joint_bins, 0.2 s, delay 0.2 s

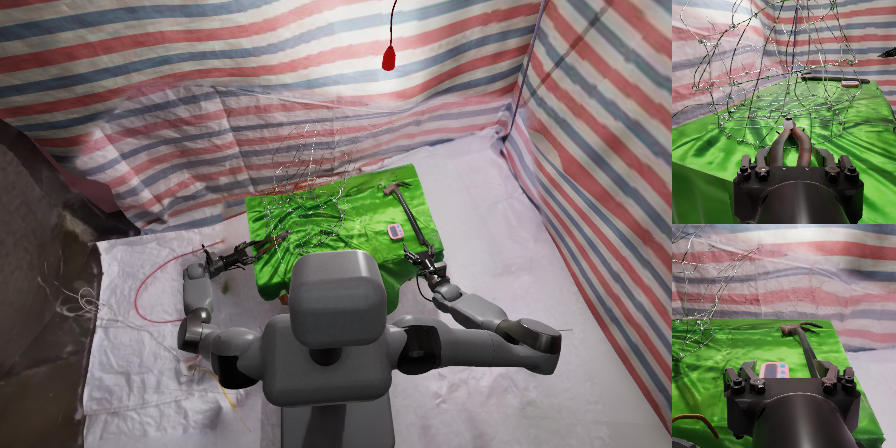R joints -78 16 -4 102 61 24 13, 466 -360 127, 91 20 -36, 22 -98 0, 77. L joints 38 -58 -12 -35 -26 -27 72, 538 266 26, 48 -83 -29, -87 -50 0, 58. Camera -135 -31 1480, 46 -2 -89, -8 -100 -2

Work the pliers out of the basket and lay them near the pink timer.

128 128 128 128 128 128 128 223 128 128 128 128 128 128 128 54
